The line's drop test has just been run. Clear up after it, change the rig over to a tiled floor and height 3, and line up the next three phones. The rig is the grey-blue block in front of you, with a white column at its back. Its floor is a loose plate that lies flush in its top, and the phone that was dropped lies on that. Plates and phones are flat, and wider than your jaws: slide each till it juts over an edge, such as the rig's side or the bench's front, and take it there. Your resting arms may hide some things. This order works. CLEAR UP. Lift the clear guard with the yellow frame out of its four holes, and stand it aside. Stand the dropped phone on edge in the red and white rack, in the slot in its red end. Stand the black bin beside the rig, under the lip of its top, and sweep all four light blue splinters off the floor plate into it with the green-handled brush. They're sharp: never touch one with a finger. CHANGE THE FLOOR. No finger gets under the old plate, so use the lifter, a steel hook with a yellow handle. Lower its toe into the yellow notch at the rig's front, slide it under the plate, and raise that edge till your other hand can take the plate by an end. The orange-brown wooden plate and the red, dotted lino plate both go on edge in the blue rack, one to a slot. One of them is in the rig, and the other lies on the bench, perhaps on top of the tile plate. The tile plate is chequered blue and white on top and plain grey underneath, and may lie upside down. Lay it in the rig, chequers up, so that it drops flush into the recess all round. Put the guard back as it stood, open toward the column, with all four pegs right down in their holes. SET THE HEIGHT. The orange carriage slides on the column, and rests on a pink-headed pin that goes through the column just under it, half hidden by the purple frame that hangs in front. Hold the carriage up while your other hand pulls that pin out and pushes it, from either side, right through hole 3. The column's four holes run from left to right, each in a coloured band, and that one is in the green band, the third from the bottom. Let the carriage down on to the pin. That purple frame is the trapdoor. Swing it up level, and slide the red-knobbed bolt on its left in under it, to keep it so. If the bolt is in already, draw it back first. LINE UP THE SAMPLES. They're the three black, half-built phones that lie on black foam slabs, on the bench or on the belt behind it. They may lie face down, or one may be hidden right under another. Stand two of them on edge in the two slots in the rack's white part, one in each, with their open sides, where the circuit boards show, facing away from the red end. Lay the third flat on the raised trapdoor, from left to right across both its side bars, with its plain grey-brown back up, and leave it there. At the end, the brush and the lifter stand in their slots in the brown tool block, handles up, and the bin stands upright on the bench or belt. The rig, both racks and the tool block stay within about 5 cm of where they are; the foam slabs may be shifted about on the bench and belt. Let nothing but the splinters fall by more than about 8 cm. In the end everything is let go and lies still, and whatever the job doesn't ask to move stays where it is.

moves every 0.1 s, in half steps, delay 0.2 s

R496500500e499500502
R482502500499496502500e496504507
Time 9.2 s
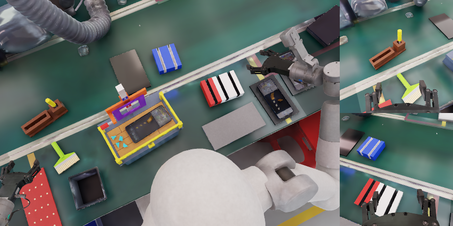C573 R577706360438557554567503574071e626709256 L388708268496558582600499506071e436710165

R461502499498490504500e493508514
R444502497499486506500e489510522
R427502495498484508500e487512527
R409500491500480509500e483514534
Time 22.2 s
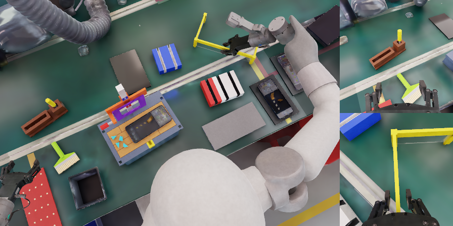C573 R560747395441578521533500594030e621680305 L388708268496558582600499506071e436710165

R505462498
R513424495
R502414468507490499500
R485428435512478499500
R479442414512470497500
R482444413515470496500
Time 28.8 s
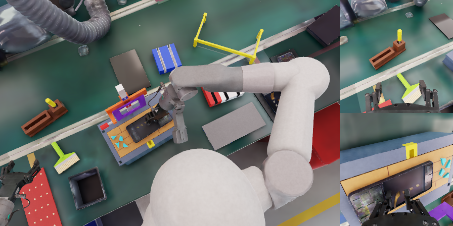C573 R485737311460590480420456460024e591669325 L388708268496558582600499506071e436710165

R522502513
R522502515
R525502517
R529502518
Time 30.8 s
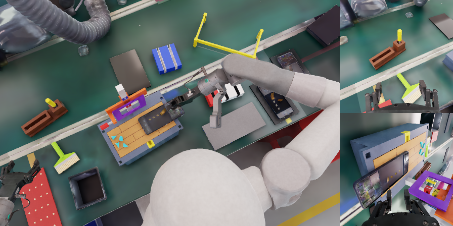C573 R503725321426562473446422469023e623668306 L388708268496558582600499506071e436710165

R527488509490504531500
R527488509488504530500
R518496504492502516500
R510508503
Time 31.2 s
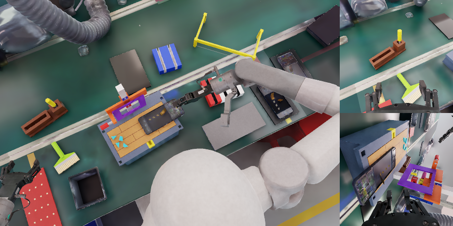C573 R508721322413540471466409475023e628668300 L388708268496558582600499506071e436710165

R503504499
hold
hold
hold
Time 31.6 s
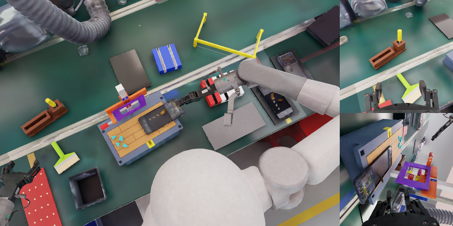C573 R510721323411536471470407478023e628668299 L388708268496558582600499506071e436710165

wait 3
R501502503499500502500e500502500
R504506506497500505500e496506503
R505514512496500509500e495512506
R511524514492500512500e491520509
R517530515489500514500e488528510
R523536511486498515500e487532509
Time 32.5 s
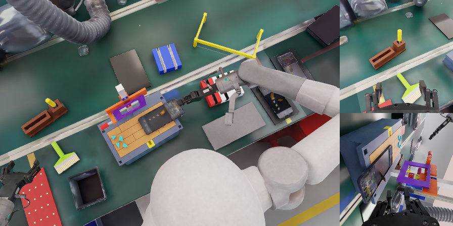C573 R511723325410531470474405480023e628670300 L388708268496558582600499506071e436710165

R529542505486498515500e485536508
R532542502484498514500e487536505
R534540499483500512500e488534501
R531536495484500510500e491530500
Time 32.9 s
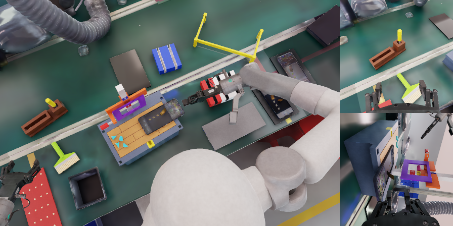C573 R516729326407517466486402488023e625676301 L388708268496558582600499506071e436710165

R526528493488500507500e494524499
R516516494493500505500e496516498
R505506498e498508499
hold
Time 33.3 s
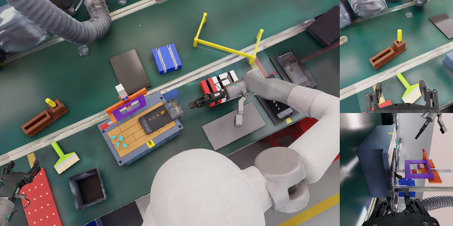C573 R522735326407508465492400497023e624681301 L388708268496558582600499506071e436710165

hold
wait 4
R490506497e495506502
R470520488e488518507
R465522485e485520508
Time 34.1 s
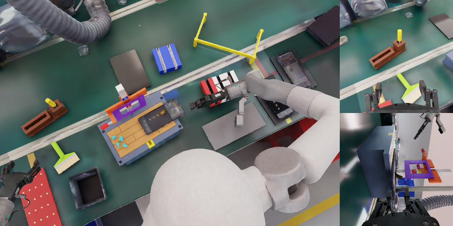C573 R522736325407507465493400498023e623682301 L388708268496558582600499506071e436710165

R478512489e491512505
R495502497
hold
hold
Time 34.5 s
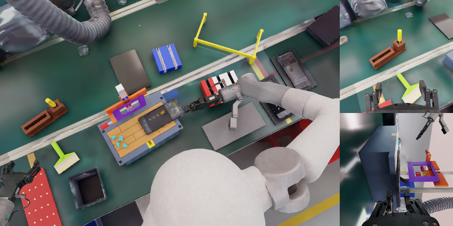C573 R518739324407507465493400498023e621685302 L388708268496558582600499506071e436710165

hold
R487502496e496504503
R460504485e491512505
R452502479e488514505
R474498485e494508504
R494498495
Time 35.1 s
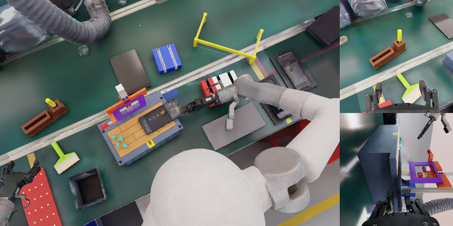C573 R513740322407508465493400498023e620686303 L388708268496558582600499506071e436710165

hold
hold
hold
R500500500500500500477
R500500500500500500477
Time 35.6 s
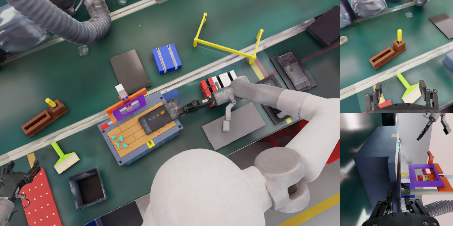C573 R511740321407507465493400498023e620686303 L388708268496558582600499506071e436710165

R500500500500500500486
R500502500501500498493
R500502500501500498493
R502502501501500498493
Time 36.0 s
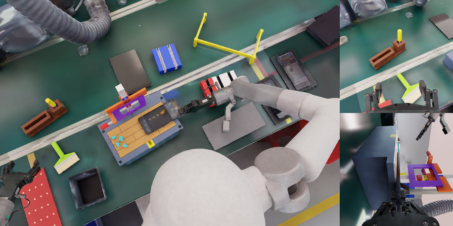C573 R511739321407506465494400498008e620686303 L388708268496558582600499506071e436710165

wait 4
R500468500
R500434500
R519430498489508508493
R536444495478518514493
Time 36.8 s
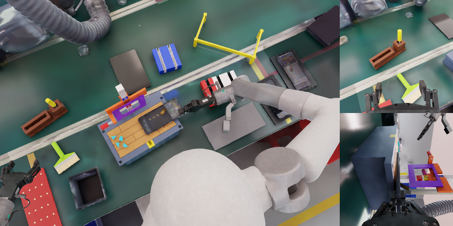C573 R511736321407509465491400498008e622684302 L388708268496558582600499506071e436710165

R545462491472522513493
R546464487472522513493
R546464489472524513493
R547466490471524510493
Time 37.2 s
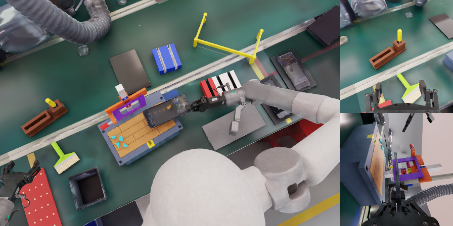C573 R518726321403498477499401513007e628676297 L388708268496558582600499506071e436710165

R547464490471522510493
R547464490472522513493
R545464491472524513493
R545466491472524513493
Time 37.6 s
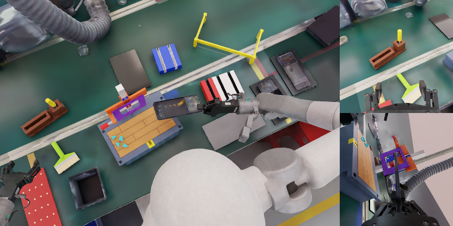C573 R528719319401488494510405531007e634667291 L388708268496558582600499506071e436710165

R528476493483514507493
R508492497494504504493
R499494502
R498494504
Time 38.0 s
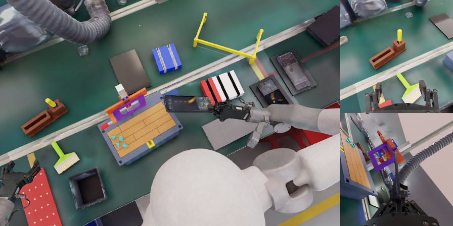C573 R535715318402483508519411542007e636660288 L388708268496558582600499506071e436710165

R499494502
R499494502
R499494502
R499496502
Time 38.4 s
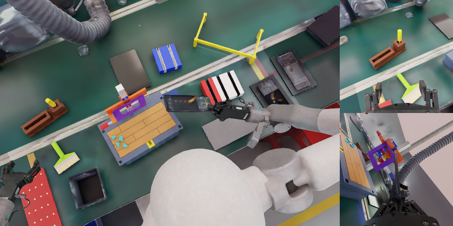C573 R535715318402482509520412542007e636660288 L388708268496558582600499506071e436710165

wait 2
R497496501499502502493e500500500
R492490507493506505493e499504502
R484484514485512513493e497508505
R481480520478518518493e496516507
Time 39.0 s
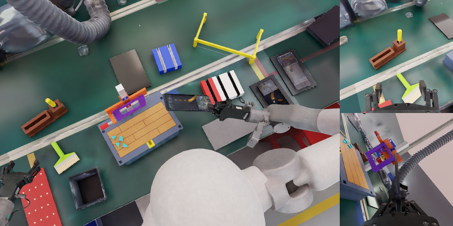C573 R535714319402480511522413544007e636661288 L388708268496558582600499506071e436710165

R481476526470522521493e497518505
R486480533463528522493e498522504
R492490539457532524493e498528499
R502502541452536526493e500534496
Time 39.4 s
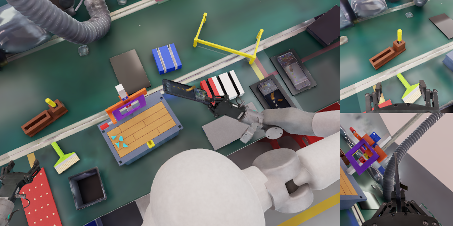C573 R532709325409471529541426554007e635664289 L388708268496558582600499506071e436710165

R514520540448538524493e503536488
R525538535443540521493e505534480
R535552528442540518493e507530477
R543562517444538515493e508526475
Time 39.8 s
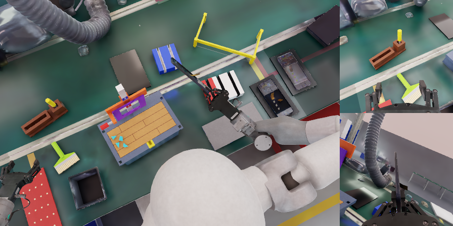C573 R533710335427473563567456560007e635669288 L388708268496558582600499506071e436710165

R547568508447536512493e509522473
R546568498451534509493e509518473
R543564490457530506493e509514473
R536552486464522505493e507508477
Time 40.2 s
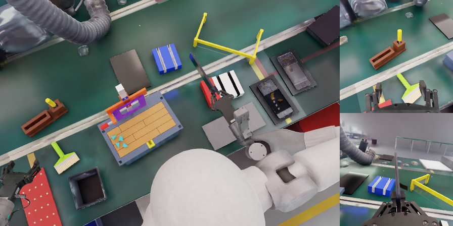C573 R543723339451496587586487549007e637674283 L388708268496558582600499506071e436710165

R528542485472516502493e507502481
R515524487484510501493e503502488
R505510494495504502493e502502496
hold
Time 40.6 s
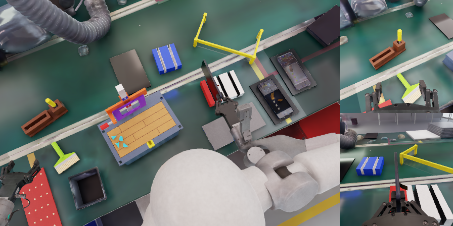C573 R550733337464516592593500536007e638676279 L388708268496558582600499506071e436710165

hold
R499496502
hold
hold
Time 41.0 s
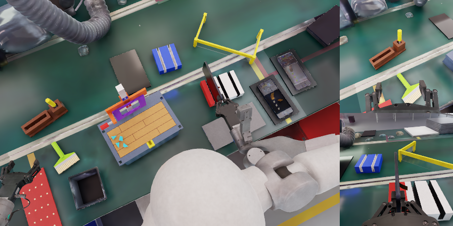C573 R550734336465518592594501535007e638677279 L388708268496558582600499506071e436710165

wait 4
R500506500e499504497
R500516500e500514491
R500520500e499518488
R500512500e499510493
hold
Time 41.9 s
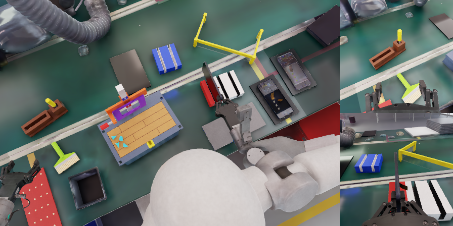C573 R550735336465517592594501535007e638678278 L388708268496558582600499506071e436710165

hold
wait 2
R500504500
R500508500
R500510500
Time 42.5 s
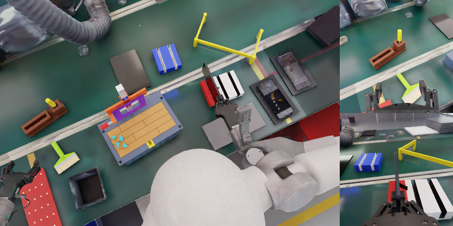C573 R550736336465517592594501535007e638679277 L388708268496558582600499506071e436710165

R500510500
R500506500
R500506500
R500508500e503510479
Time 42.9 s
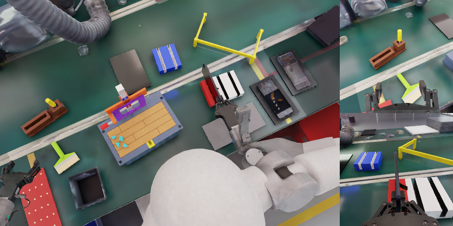C573 R550738336465517592594501535007e638681276 L388708268496558582600499506071e436710165

R500510500e503512475
R503512499
R503510499
R503508499
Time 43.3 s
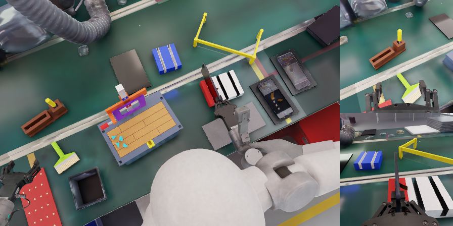C573 R550739336465517592593501535007e638682273 L388708268496558582600499506071e436710165

R501508498
R500510500
R500510500e502510479
R500508500e502508479
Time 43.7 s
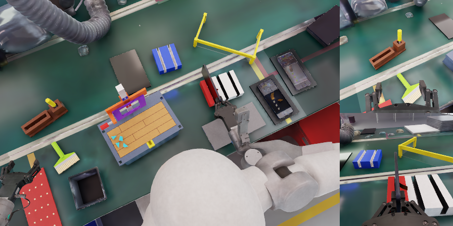C573 R550741336465517592594501535007e638684272 L388708268496558582600499506071e436710165

R505510498
R503510499
R501510498
R500510500
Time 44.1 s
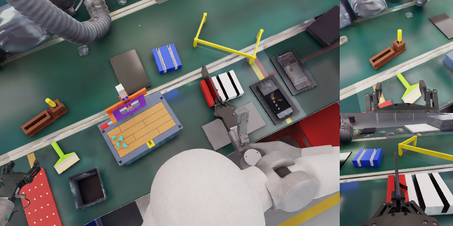C573 R550742336465517592594501535007e638685269 L388708268496558582600499506071e436710165

R500506500
R502506501
R500508500
R500512500e499510484
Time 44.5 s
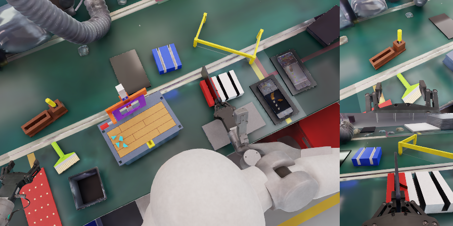C573 R550744336465517592594501535007e638687268 L388708268496558582600499506071e436710165

R500500500
R500500500500500500493
hold
hold
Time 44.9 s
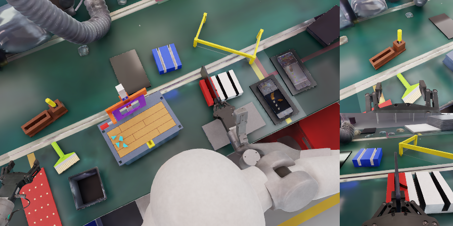C573 R549744337465516592593501536007e638688267 L388708268496558582600499506071e436710165

hold
hold
R500502500500500500519
R500502500500500500519
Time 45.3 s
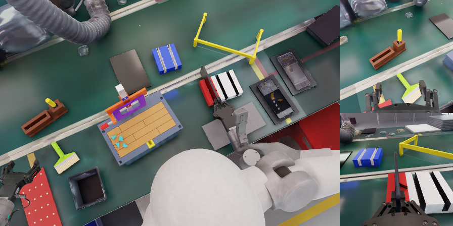C573 R549744337464516592593501536007e638688267 L388708268496558582600499506071e436710165

R500500500500500500516
hold
hold
hold
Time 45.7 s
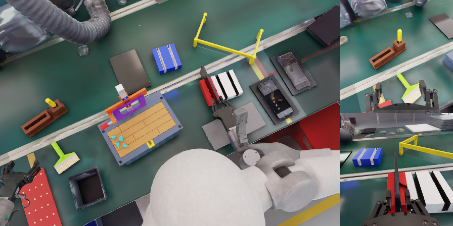C573 R549744337465516592593501536025e638687267 L388708268496558582600499506071e436710165

hold
R507466481
R516434463
R509456469
R500492487
hold
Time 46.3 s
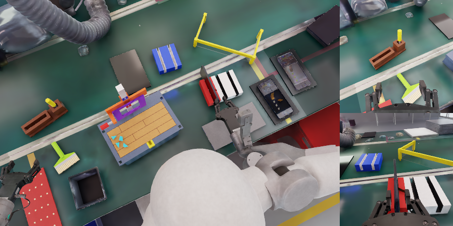C573 R551736333465515592594501535025e639681270 L388708268496558582600499506071e436710165

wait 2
L503502504499504502500e496494498
L514506513496514505500e483480494
L530514526491530509500e464458491
L546524534485542513500e447438490
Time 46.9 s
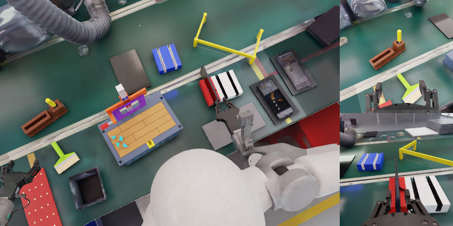C573 R551736332464516592593501536025e639679271 L388708269497558582600501503071e435708165

L559538535480552513500e436418494
L570550530479560512500e430402502
L574564516475566510500e429390514
L576574499472566507500e431384528
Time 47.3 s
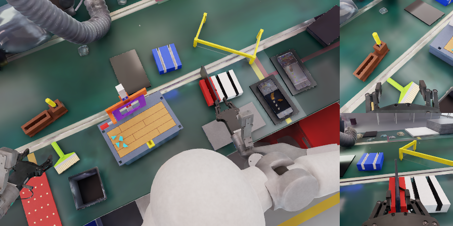C573 R551736332464516592593501536025e639679271 L398712276517565574595509471071e425696164

L571576481471564504500e437382543
L563576466470560501500e446384556
L551570454471554499500e453392568
L539562448472548498500e464406574
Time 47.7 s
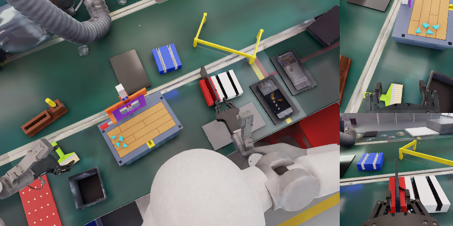C573 R551736332464516592593501536025e639679271 L414726276543577547571504430071e411673171

L529552450476542495500e474416576
L516538454479532497500e483434567
L509528464485522499500e491456551
L504516478491514500500e496474531
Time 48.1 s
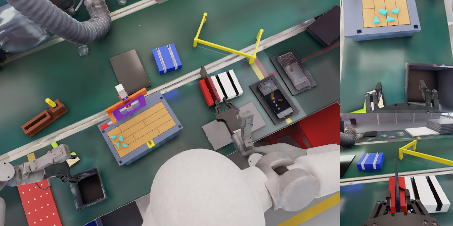C573 R551736332464516592593501536025e639679271 L422736267556581518544489411071e405655184

L501506489496506500500e497490514
L500502496
hold
hold
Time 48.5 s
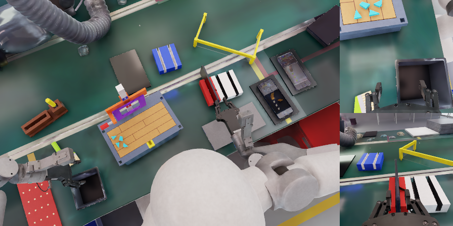C573 R551736332464516592593501536025e639679271 L423739263557582508536485408071e404650190

hold
L500508500498500499460
L500514500500500500460
L501516498500500500470
L503514499500500500489
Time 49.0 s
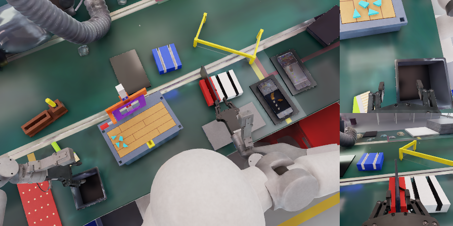C573 R551736332464516592593501536025e639679271 L423740263557582508536484408051e403650191

L502514501
L500512500
L500508500
L502508501
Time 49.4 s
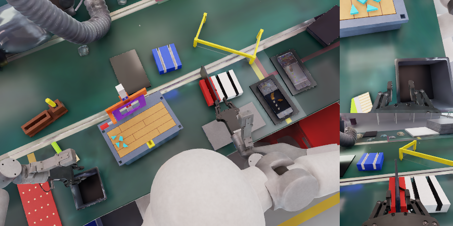C573 R551736332464516592593501536025e639679271 L423743263557582508536483408031e403650192

L501508503
L499508502
L499508502
L502508501
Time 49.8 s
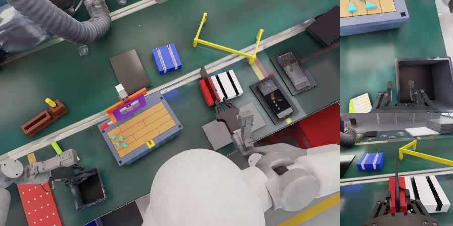C573 R551736332464516592593501536025e639679271 L423745262557582508536483408031e403650193

L502508501
L502508501
L501508503
L501508503
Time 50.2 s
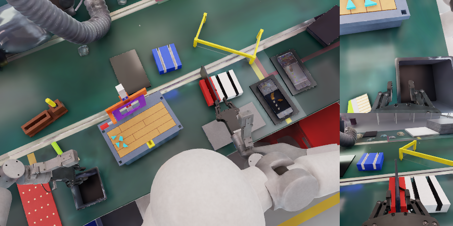C573 R551736332464516592593501536025e639679271 L424747262557582508536483408031e403650193

L499506502
hold
hold
hold
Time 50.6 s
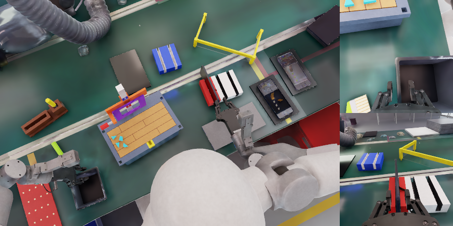C573 R551736332464516592593501536025e639679271 L424748262557582507536483408031e403650194

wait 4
L500500500500500500469
L500500500500500500469
L500500500500500500480
hold
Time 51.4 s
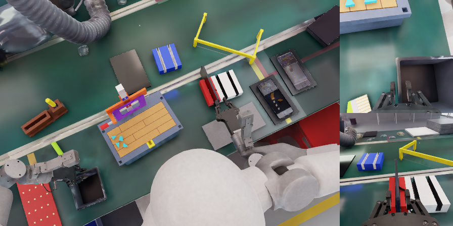C573 R551736332464516592593501536025e639679271 L424748263557582508536484408011e403650194

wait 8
L500482500
L500464500
L505452531
L510450561
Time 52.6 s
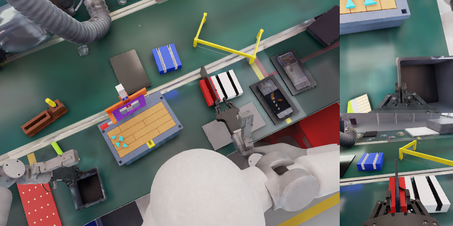C573 R551736332464516592593501536025e639679271 L424746263557582507536483408003e403649194

L507470546
L501494512
L499502497
hold
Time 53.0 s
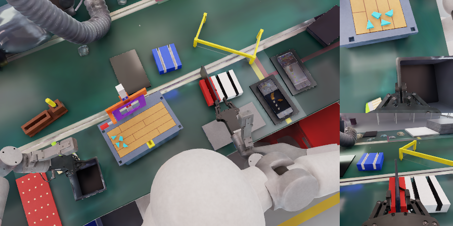C573 R551736332464516592593501536025e639679271 L425738271557582508536484408003e403646198

L500504509500496500498e499504502
L504514533500488500498e495514515
L508522562500482500498e491526527
L513528573500478500498e490534535
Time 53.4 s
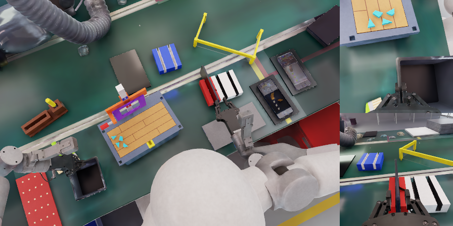C573 R551736332464516592593501536025e639679271 L425739272557582509538484409003e403647199

L515528565500478500498e492536530
L514522540498486499498e495526520
L507510517e497514510
L503502504
